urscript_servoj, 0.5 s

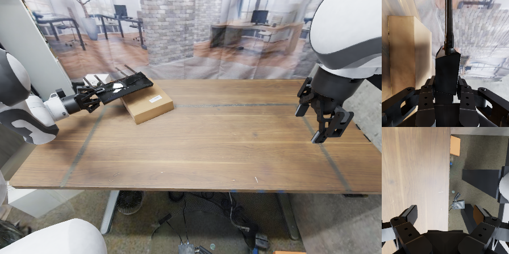R joints -1 -41 0 -154 -1 112 44, 323 -261 306, -2 -1 -100, -100 0 2, 85. L joints 32 52 4 -89 -94 93 6, 693 445 140, 64 -76 -5, 4 -3 100, 30. Camera 16 18 628, 69 2 -72, 1 -100 -2
servoj([-0.0140, -0.7190, -0.0052, -2.6957, -0.0200, 1.9536, 0.7720]) # right
rq_move(0) # right
servoj([0.5592, 0.9162, 0.0746, -1.5597, -1.6465, 1.6224, 0.0996]) # left
rq_move(164) # left

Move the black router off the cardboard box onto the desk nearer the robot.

servoj([0.5611, 0.9198, 0.0708, -1.5601, -1.6507, 1.6171, 0.1085]) # left
rq_move(255) # left
